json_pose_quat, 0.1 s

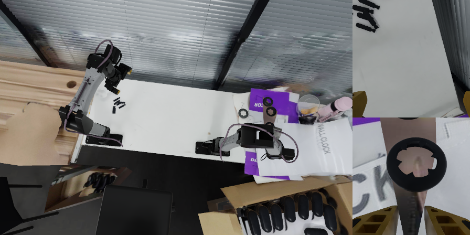R 106 -622 31, 73 -20 -66, -25 -97 1, 24. L 260 209 222, 19 -23 -95, 87 -41 27, 93. Camera -237 -35 1199, 32 -4 -95, 8 -99 7
{"right": {"position": [0.106, -0.622, 0.031], "rotation": [0.058, 0.903, -0.114, 0.410], "gripper": 0.024}, "left": {"position": [0.260, 0.209, 0.222], "rotation": [0.150, 0.839, 0.523, 0.020], "gripper": 0.093}}

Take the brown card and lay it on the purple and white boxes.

{"right": {"position": [0.106, -0.619, 0.029], "rotation": [0.055, 0.903, -0.114, 0.411], "gripper": 0.000}, "left": {"gripper": 0.094}}
